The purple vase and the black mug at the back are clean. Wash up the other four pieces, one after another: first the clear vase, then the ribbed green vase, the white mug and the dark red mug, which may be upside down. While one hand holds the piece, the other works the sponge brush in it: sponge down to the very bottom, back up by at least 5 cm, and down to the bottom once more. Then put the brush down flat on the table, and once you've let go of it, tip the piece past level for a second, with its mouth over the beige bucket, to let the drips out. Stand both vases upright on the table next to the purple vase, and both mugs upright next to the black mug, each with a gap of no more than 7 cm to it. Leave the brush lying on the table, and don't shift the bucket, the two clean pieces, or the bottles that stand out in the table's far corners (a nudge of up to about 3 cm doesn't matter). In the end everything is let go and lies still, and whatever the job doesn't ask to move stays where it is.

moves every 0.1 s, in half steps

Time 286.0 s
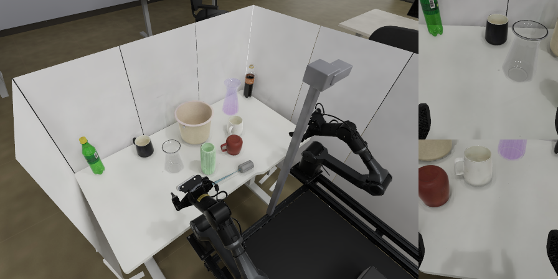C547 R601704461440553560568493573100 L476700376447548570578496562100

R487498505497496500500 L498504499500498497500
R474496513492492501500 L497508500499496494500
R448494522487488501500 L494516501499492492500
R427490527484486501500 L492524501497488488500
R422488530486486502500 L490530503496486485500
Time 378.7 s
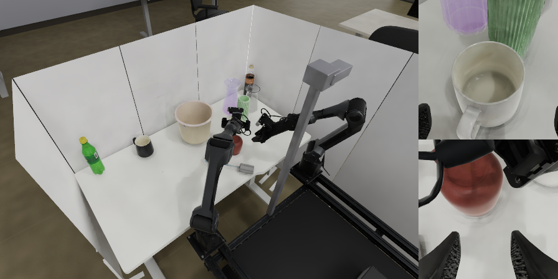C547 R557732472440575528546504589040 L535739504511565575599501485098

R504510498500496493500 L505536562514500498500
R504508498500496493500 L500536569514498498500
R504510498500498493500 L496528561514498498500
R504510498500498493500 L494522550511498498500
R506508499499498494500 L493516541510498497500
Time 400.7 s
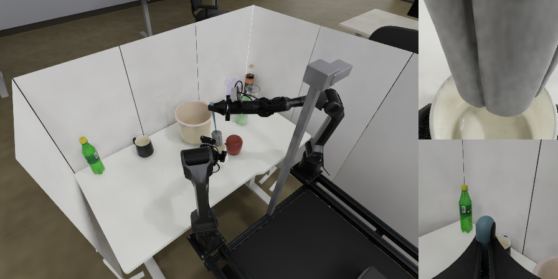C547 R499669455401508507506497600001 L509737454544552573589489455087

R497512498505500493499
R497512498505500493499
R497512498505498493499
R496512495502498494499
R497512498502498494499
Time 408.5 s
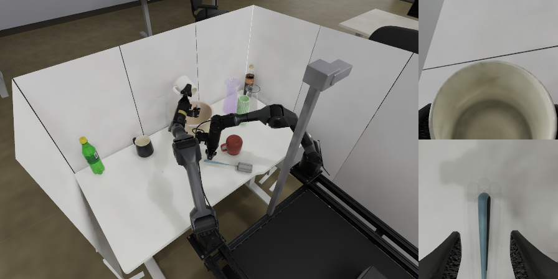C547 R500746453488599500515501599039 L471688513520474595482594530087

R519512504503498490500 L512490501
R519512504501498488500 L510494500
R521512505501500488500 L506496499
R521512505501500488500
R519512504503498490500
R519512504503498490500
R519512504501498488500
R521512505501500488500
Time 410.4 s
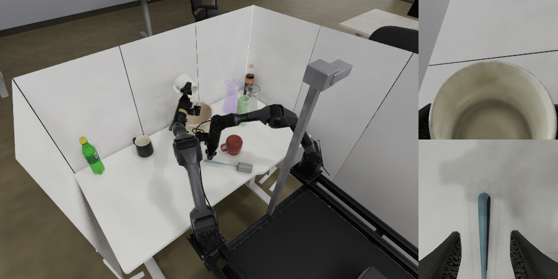C547 R500746453488599500515501599039 L472685511518473595487595529087

R519510504503498490500 L453506476481488447490
R519512504503498490500 L448512473480488446490
R518512506503498490500 L444514468481488444490
R519510504501500488500 L442520461482488446490
R521512505501500488500 L441524455482486446490
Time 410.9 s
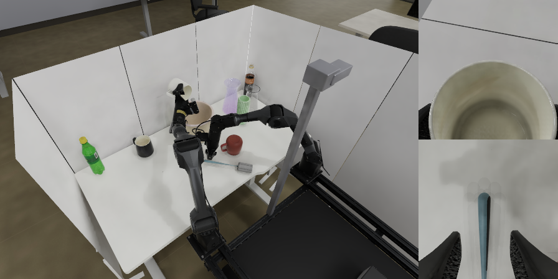C547 R500746453488599500515501599039 L464684505503481598521596518087

R519512504501500488500 L441530448482484446490
R518510506503498490500 L445534443481484447490
R519510504503498490500 L448542438483482448490
R518512506503500490500 L452546434483482448490
R518512506501500488500 L456552431483480448490
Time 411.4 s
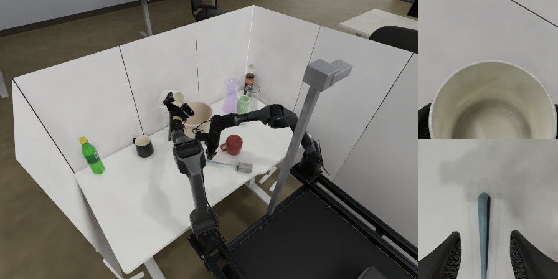C547 R500746453488599500515501599039 L456689492488493599550586512087

R519512504501500488500 L460556429483480448490
R519510504501498488500 L462562429483480448490
R518510506501498491500 L465566428483480448490
R518510506501500491500 L468570431483478448490
R519512504503498490500 L470572432483478448490
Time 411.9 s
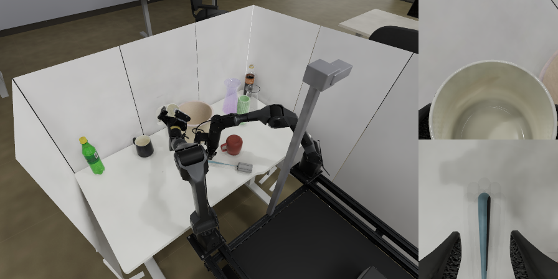C547 R500746453488599500515501599039 L451697480476508597571569512087

R519512504501498488500 L471576437483478448490
R519512504501498488500 L473578444484478450490
R519512504501498488500 L473580456484476450490
R519510504503498490500 L474582464484476450490
R519510504503498490500 L473584483483476448490
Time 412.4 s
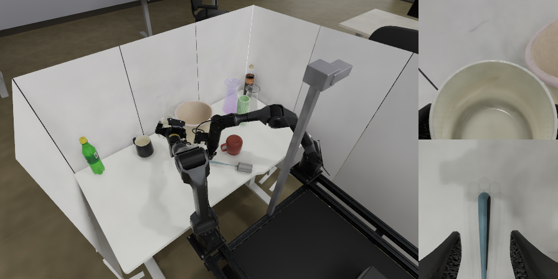C547 R500746453489599500515501599039 L447710470468527591589542519087

R515510503501500491500 L471588496483478448490
R515510503501500491500 L468594517482478450490
R515510503501500491500 L467594533483478451490
R514510505501500491500 L473574527487482464490
R514510505500500493500 L474574530489484467490
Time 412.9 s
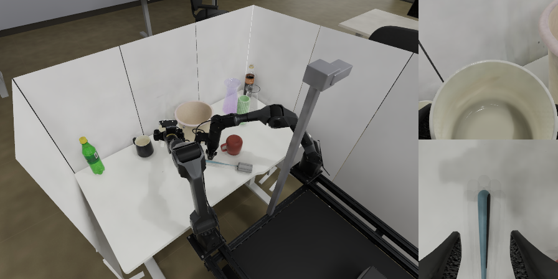C547 R501746453489599500515501599039 L443723473466543584594520528087

R512510504502500494500 L476578537489486470490
R512510504502498494500 L475586546489484467490
R515510503501498491500 L482570529490488476490
R515510503501500491500 L490572517490490480490
R515510503501500491500 L493570513492492484490
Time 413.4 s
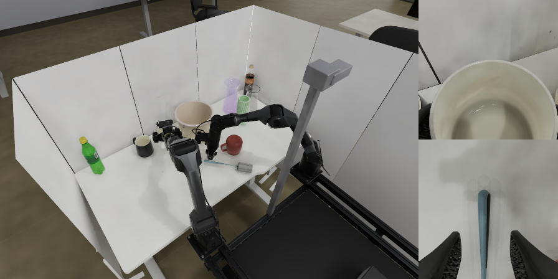C547 R501746453490599500515501599039 L439735481467552579594507535087

R512510504502500494500 L495570514493494485490
R512510504502500494500 L496566509493494485490
R512510504500500493500 L498558506494494488490
R515510503501500491500 L498546506496496492490
R515510503501500491500 L500540503496498495490
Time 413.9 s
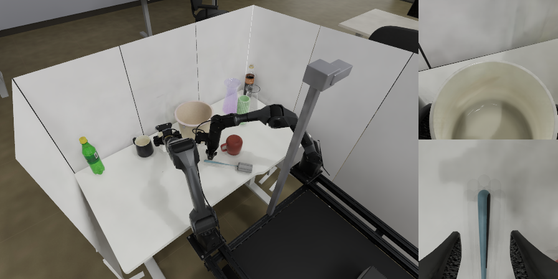C547 R501746453490599500515501599039 L438744483468556576593502537087

R512510504501500491500 L500536500
R512510504502500494500 L500534497
R512510504502500494500 L500534497
R512510504500500493500 L500536497
R515512503501500491500 L501534496
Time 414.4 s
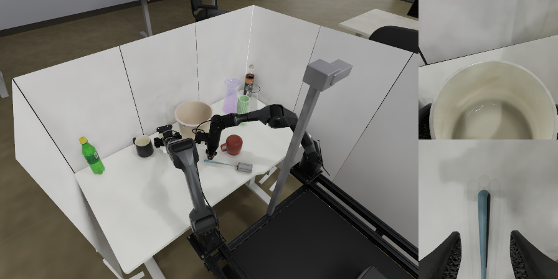C547 R501746453490599500515501599039 L438747484468556577593501537087

R515512503501500491500 L499528494
R515510503501500491500 L500524493
R512510504500500493500 L500520493
R512510504502500494500 L500520493
R512510504502500494500 L500522493
R513510502501500491500 L500522493
R515512503501500491500 L500522493
R515510503501500491500 L500522493495498497490
R512510504502500494500 L500522493
R512510504502500494500 L500522493
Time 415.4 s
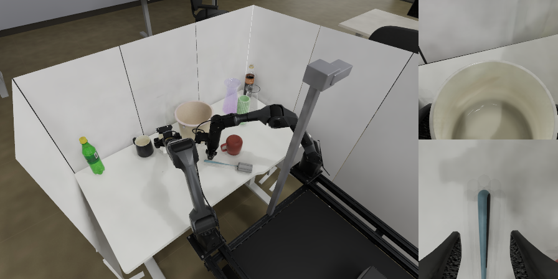C547 R501746453490599500515501599039 L438748484468555577593501538087

R512510504500500493500 L500522493
R515512503501500491500 L502522494
R515510503501500491500 L502522494
R515506506503500492500 L502528494495498497514
R519502508502500494500 L502534494495498497514
R524488515502502494500 L502534494495500497511
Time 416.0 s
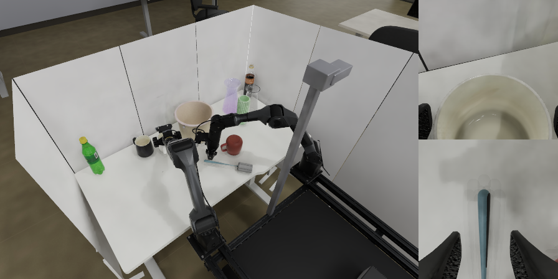C547 R501746453489599500515501599039 L437746486467552579592501538098

R532476520503504495500 L505548486492500494500
R544464531503506495506 L510548468486500492500
R555456539506508495506 L515542454486498492500
R559462542505510493519 L524532431484498491500
R559470542505510493517 L532520417484498491500
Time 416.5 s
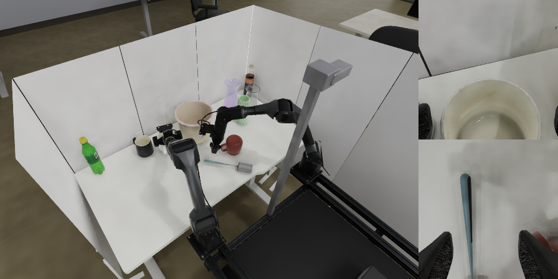C547 R507736458487599502519501598056 L439741482467550580593501538098

R557480538503508492508 L533514413484498491500
R561484539504508491518 L542514414488494482500
R564486541504510491517 L551516418493490473500
R559490537501508491508 L552524427492488470500
R566492542501510491518 L560534437495484462500
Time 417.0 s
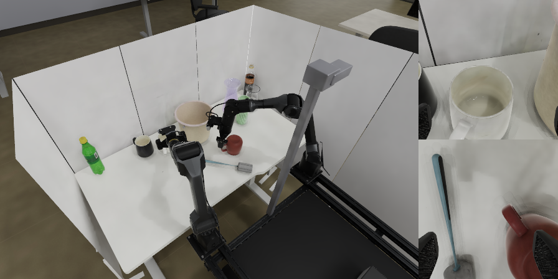C547 R516731465487599503526500597081 L447732471468549581591492541098

R576494545501512491517 L563542442498480454500
R581494545499512492513 L566550452500478451500
R575496543499510492506 L560554457499480453500
R556500532499508494500 L547556465495484462500
R545504523499506494500 L542558469493486465500
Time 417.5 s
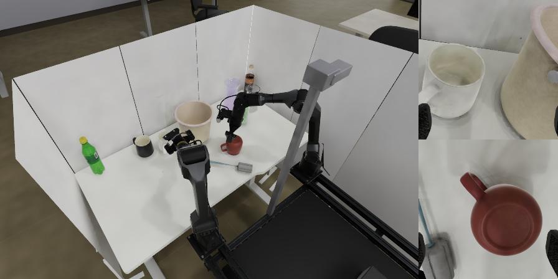C547 R529728474490599504534500594099 L458730466470547583581466548098

R539504518499504494500 L541560470493486468500
R533504516499504494500 L538562471492488470500
R528504513 L531562470490490473500
R526506509 L525562471489492477500
R524508507 L525560471488492479500
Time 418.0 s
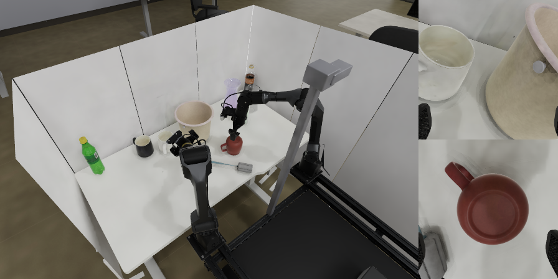C547 R533727476490599504536500593099 L464731466472546584572453551098

R520508507499502494500 L520560472486494482500
R515508503 L513554478485496487500
R513506502 L508548481487498491500
R512508501 L508544486487500493500
R512508501 L507546483486500492500
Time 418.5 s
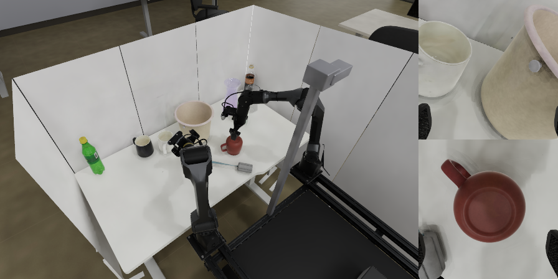C547 R534727477490599504537500593099 L465730466471546584570450551098

R512508501 L507548483485500494500
R512508501 L507548483485500494500
R512508501 L507548483485500494500
R510506500 L507548483485500494500
R507504500 L507548483485500494500
R506504499 L507548483485500494500
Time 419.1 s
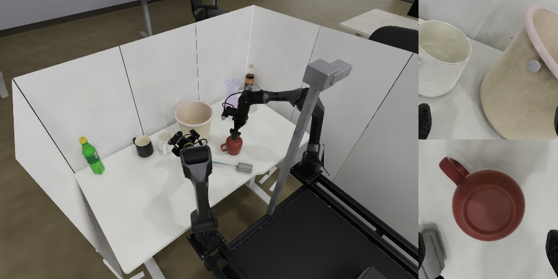C547 R534728477491600504537500593099 L465730466471546584569449551098

R506502499 L506548482485500494500
R506502499 L506548482485500494500
R506502499 L506548482485502494500
R506502499 L506548482485502494500
R506502499 L506548482485500494500
R504502501 L504550481485500494500
L504550481485500494500
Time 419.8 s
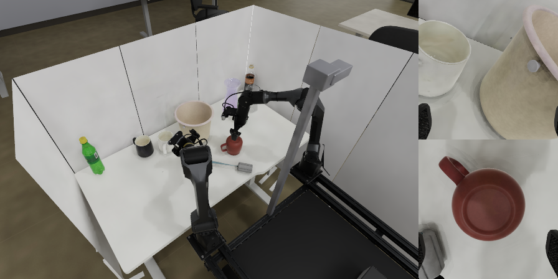C547 R534728477491600504537500593099 L465730466471545584570449551098

R500500500 L500500500500500500500
hold
L502512497
L504534491490502497500
L507548487485502497500
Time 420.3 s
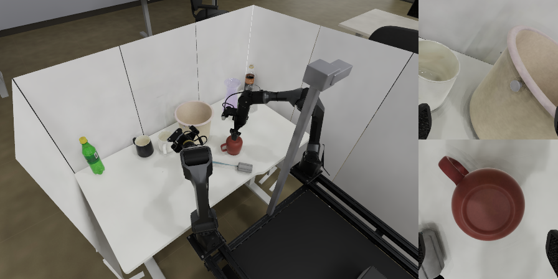C547 R534728477491600504537500593099 L464724468470539587570447548098

L505548486485502494500
L505550486485500494500
L506550485485500494500
R498512503 L510548483486500492500
R497524505 L515548479487500488500
R494552505 L526544470490498480500
R491578509500498500500 L535546461491496474500
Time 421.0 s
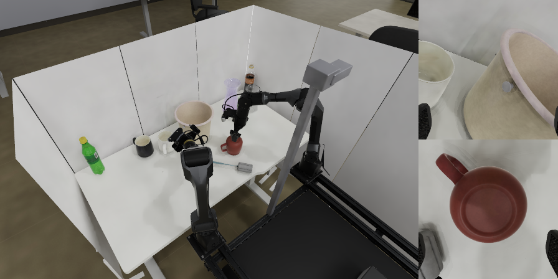C547 R535732477492600503537500593099 L466722468471537588569444546098

R491576509 L533552460489496475500
R489578509 L538552453489494470500
R489582509 L543548447492492467500
R490566507 L535550454491494471500
R493552507502498504500 L538548451492494467500
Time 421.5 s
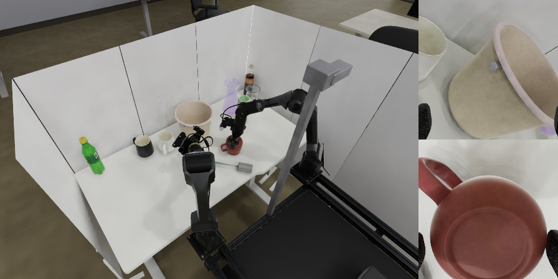C547 R533747478493600503537500593099 L474720462474536590557431544098

R493542507 L544546448494492464500
R495532507 L551544443495492459500
R498526506 L550544440496492458500
R499516504 L547544440496492458500
R499510504 L547542440496492458500
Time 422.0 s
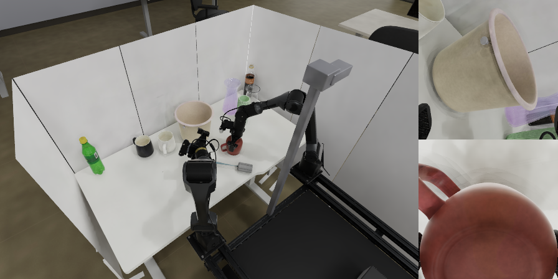C547 R532751478491600503537500593099 L483716454478533592535415538098

R500508503500498500460 L546542442495492459500
R500508503500498500460 L543542443496492460500
R500492503500498500460 L541544443496494460500
R500476503500500500460 L539544445496494460500
R495450497494504505460 L534544448495494462500
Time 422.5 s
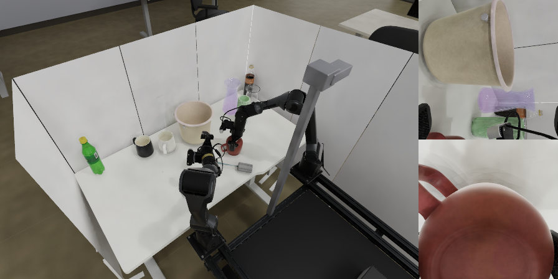C547 R533750478493600503536500593092 L492713446482528594509405530098

R489422492486510512490 L532542452494496467500
R480414493486512517490 L523546457490496473500
R470406484480516525490 L523544457491496471500
R467406477472518529490 L527544455493496468500
R464410467465520532490 L529542452496496465500
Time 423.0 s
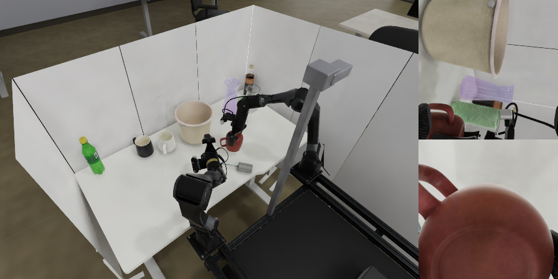C547 R531737474484598489546518587092 L498711440484524596486403522098

R461412465464520533490 L528542451496496465500
R460420464464520533490 L526540453496496465500
R460426464462520532490 L525538454497496466500
R457430464462520532490 L524538456497496466500
R457434464462520532490 L523538455497496466500
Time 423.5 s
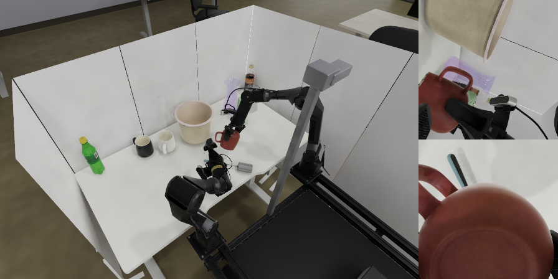C547 R525728468467589470553544573092 L503709433486518597462408512098

R457438464461522531490 L520538458495498469500
R460442464462522529490 L517536463494498474500
R460440464461524531490 L511538471493500483500
R457436464462524532490 L507540476490500490500
R456432466461524534490 L504542483488502499500
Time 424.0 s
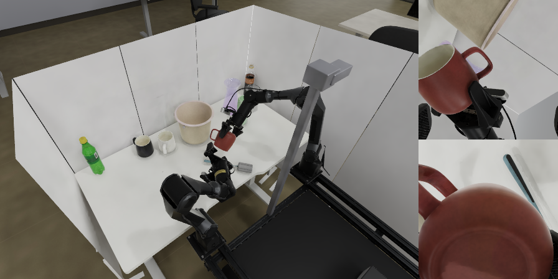C547 R518719459447569452553572545092 L507707427487515598443418505098

R453430469464524533490 L503544490488504503500
R465442480474518526490 L501544491487504505500
R470446484478516524490 L503546492485506507500
R474448481479514522490 L503544492486506510500
R474450481479514522490 L503544492486506510500
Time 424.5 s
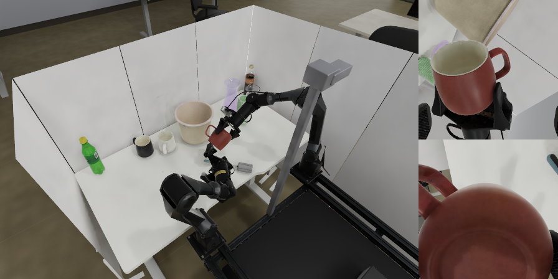C547 R513713455433553448548584523092 L507707427486514598441419504098

R479454485486510520490 L503544492486506510500
R482456484487508518490 L503544492486506510500
R483458486488508516490 L503544492486506510500
R487462488492506514490 L503544492486506510500
R490472490496504512490 L505538493488506506500
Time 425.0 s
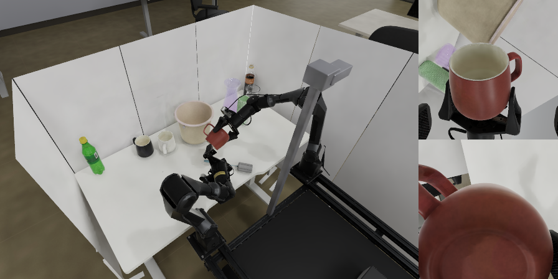C547 R510711453427545448545588514092 L506709426487517598443418506098

R493480495500502507490 L507526497490504503500
R495486497 L506516499494502501500
R497488498499498504490 L504510501
R496486495 L503508500
R496484495 L503508500
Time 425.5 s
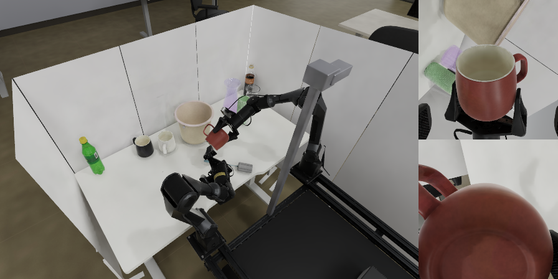C547 R510712453427545449545588514092 L506711426488518598443418508098

R496482495 L504508501
R496482495 L503508500
R495482497500500507490 L503508500
R495482497 L504508501
R496482495 L503508500
R496482495 L503508500
R496484495 L503508500
R496482495 L503508500
R496484495 L503508500
R496484495 L503508500
R496484495 L503508500
R496484495 L503512510
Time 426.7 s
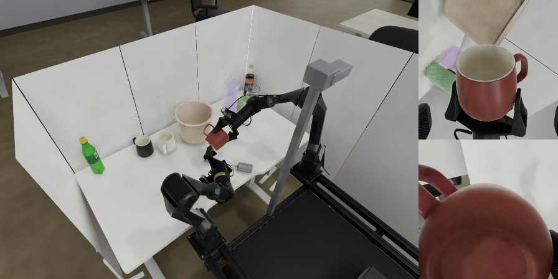C547 R510712453427545449545588514092 L506711426488518598443418508098

R496484495 L500516520
R498486496 L497522545502502501500
R500488497 L495524565
R501492498 L500516559
R501492498 L503510568504504498500
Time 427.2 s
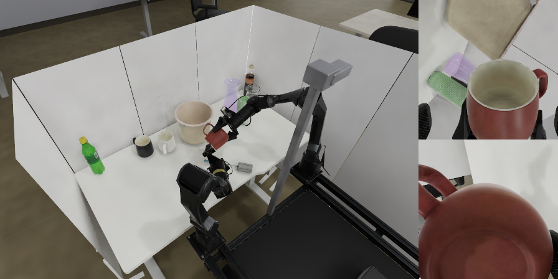C547 R510711453426544449543589514092 L505717434487520597445417510098

R501494498 L499508578506502499500
R501494498 L495508583507502497500
R501494498 L498504572508502499500
R500492497 L497498562508502499500
R501490491 L502498546
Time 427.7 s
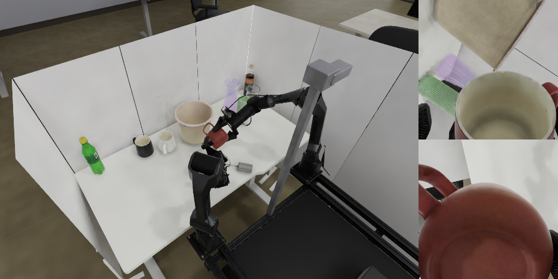C547 R509711454425545451544589514092 L503719448487517598445417507099

R501488488 L505500531
R501488491 L506500516
R500488490 L507500510
R500488490 L507500507500502500460
R501488491 L507500507500502500460
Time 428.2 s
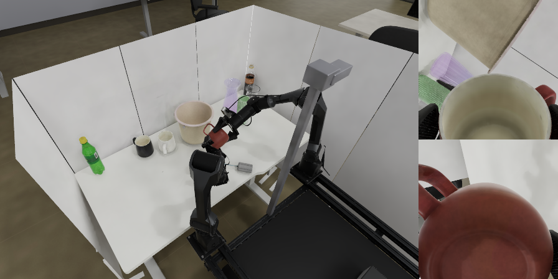C547 R510712454426545450545588514092 L502719451486515598444417505084

R499484492 L510504507497504500460
R497484490 L511506505497504500460
R499484492 L511506505497504500460
R499482492 L511506505497504500460
R499490492498496503514 L511506505
